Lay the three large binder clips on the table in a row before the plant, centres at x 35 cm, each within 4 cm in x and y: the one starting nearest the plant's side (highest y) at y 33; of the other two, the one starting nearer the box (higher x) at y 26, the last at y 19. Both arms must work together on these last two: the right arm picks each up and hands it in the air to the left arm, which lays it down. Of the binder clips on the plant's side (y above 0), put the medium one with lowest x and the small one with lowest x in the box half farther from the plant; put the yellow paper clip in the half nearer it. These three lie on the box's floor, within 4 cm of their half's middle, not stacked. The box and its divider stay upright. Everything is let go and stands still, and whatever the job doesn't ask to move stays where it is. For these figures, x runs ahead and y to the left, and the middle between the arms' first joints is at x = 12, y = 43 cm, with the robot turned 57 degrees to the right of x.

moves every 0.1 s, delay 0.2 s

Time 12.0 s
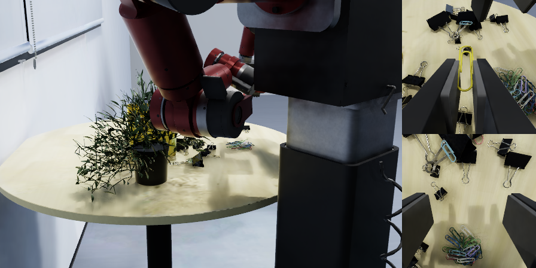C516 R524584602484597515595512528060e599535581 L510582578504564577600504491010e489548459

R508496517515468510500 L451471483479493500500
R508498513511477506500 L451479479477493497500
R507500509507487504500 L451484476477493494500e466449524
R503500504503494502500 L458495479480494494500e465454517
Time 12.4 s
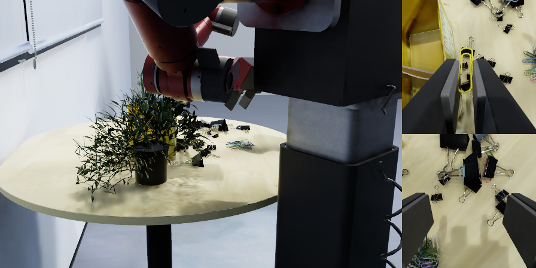C516 R526581609457588522564512576060e619544585 L490570570493585553600509500010e485534471

R502501502 L459504483484495497500
R500500500 L474519489490496498500
L486529495494498499500
L494537498497499499500
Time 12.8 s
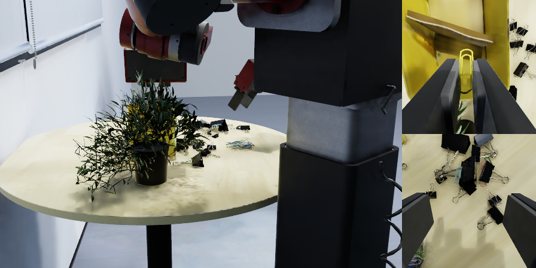C516 R528581611452585522555509583060e625544586 L472569561498597524600501506010e474516479

L498539500
L500533499e499497501
L500523499e499491503
L497512499
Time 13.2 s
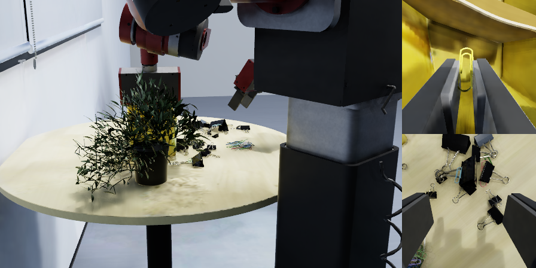C516 R528581611452585522555509583060e625544586 L468584561498598520600500509010e473514479

L499505499
L500502500500501500508
L500501500500501500508e501494502
Le500495502
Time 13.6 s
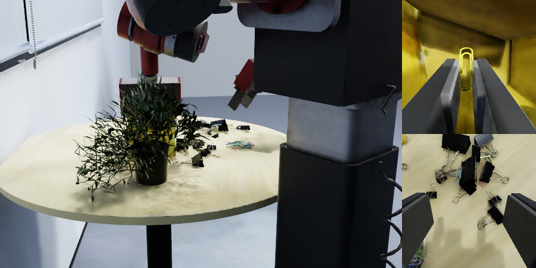C516 R528581611452585522555509583060e625544586 L469590560498598519600500508011e473512480

Le501495502
Le501495502
Le501495502
Le501495502
